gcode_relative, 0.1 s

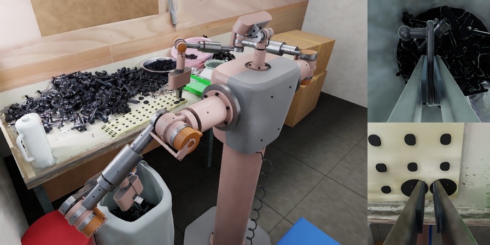R 511 -49 45, 10 0 -100, 8 -100 1, 9. L 262 415 -305, -14 -20 -97, -35 92 -14, 6. Camera -487 752 740, 63 -53 -56, -64 -77 0

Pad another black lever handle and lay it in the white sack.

T1 G91 G1 X0.0 Y0.0 Z0.0 A0.0 B0.0 C0.0 S9.4
T2 G91 G1 X-2.3 Y5.0 Z-12.5 A1.7 B-1.8 C-5.6 S0.0
